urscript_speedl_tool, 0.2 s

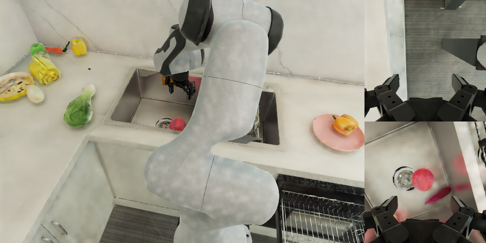R -4 762 867, 0 100 -1, 84 0 -54, 85. L -370 464 -181, 2 100 1, 98 -1 -18, 85. Camera 1006, 1 73 68, 100 -1 0

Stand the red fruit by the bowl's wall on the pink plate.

speedl(in_tool([-0.014, -0.018, 0.001, 0.00, -0.01, -0.02]), a=5) # right
rq_move(0) # right
speedl(in_tool([0.000, 0.000, 0.000, 0.00, 0.00, 0.00]), a=5) # left
rq_move(0) # left
